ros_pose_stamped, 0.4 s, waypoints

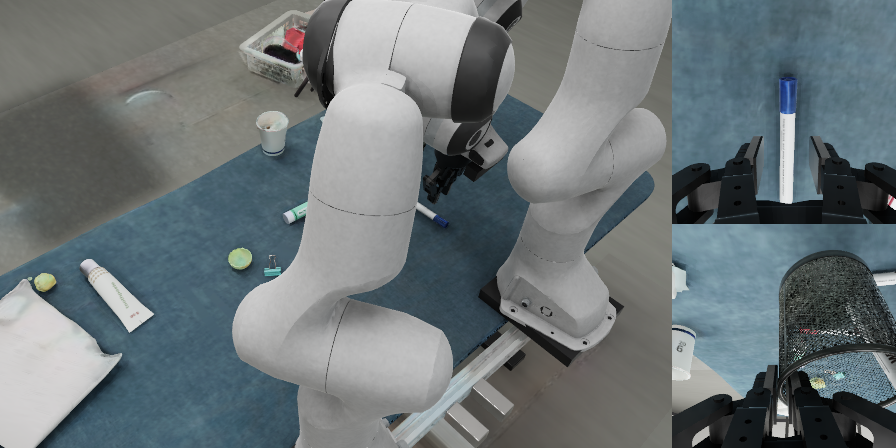R 434 -329 163, 18 71 -68, -98 17 -8, 7. L 257 -257 85, 14 1 -99, -6 100 0, 31. Camera -274 504 963, 51 -45 -74, -66 -75 0
right_pose: {position: {x: 0.4341, y: -0.3289, z: 0.1628}, orientation: {x: -0.601, y: 0.691, z: 0.229, w: 0.330}}
right_gripper: {position: 0.0065}
left_pose: {position: {x: 0.2572, y: -0.2568, z: 0.0852}, orientation: {x: -0.031, y: 0.997, z: 0.003, w: 0.070}}
left_gripper: {position: 0.0311}

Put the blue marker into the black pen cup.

right_pose: {position: {x: 0.4342, y: -0.3287, z: 0.1628}, orientation: {x: -0.601, y: 0.691, z: 0.229, w: 0.330}}
right_gripper: {position: 0.0000}
left_pose: {position: {x: 0.2341, y: -0.2575, z: 0.0391}, orientation: {x: -0.027, y: 0.997, z: 0.002, w: 0.070}}
left_gripper: {position: 0.0310}
